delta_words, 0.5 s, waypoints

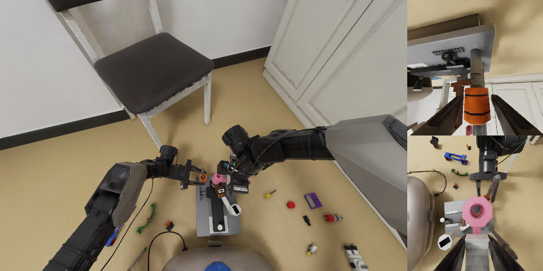R 88 531 137, -21 98 -3, 7 5 100, 30. L -5 660 178, 92 38 -8, 10 -1 100, 44. Camera 823, 0 86 51, 100 0 0

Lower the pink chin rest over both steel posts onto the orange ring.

R right 2 up 5 near 9 tipnear 1 ccw 4 close 16 L left 53 up 35 away 4 tipnear 1 open 2
